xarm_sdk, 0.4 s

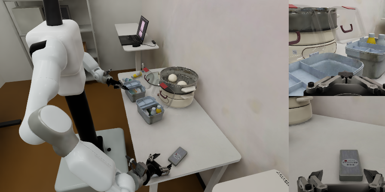R 469 -498 66, 74 52 -42, 58 -82 0, 80. L 353 147 98, 79 -58 -20, -59 -81 -1, 0. Camera 268 -931 822, 16 79 -59, 98 -20 0
right.set_servo_cartesian([468.6, -498.0, 66.3, 179.3, -65.1, 35.8])
right.set_gripper_position(757)
left.set_servo_cartesian([352.5, 147.1, 97.7, -178.1, -78.7, -38.1])
left.set_gripper_position(0)

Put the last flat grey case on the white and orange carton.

right.set_servo_cartesian([475.1, -518.6, 60.3, 180.6, -66.1, 32.5])
right.set_gripper_position(765)
